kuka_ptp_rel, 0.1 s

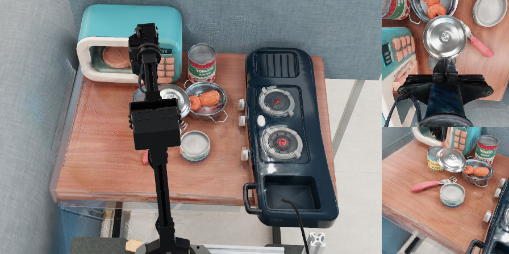R joints 13 23 -11 0 76 -83, 385 87 113, 0 0 -100, -100 -9 0, 0. Camera -374 -77 1102, 55 6 -83, 11 -99 0

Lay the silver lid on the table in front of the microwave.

PTP_REL {A1 -2.44, A2 -0.31, A3 1.31, A4 3.34, A5 -1.13, A6 -3.65}
GRIP(30.0)
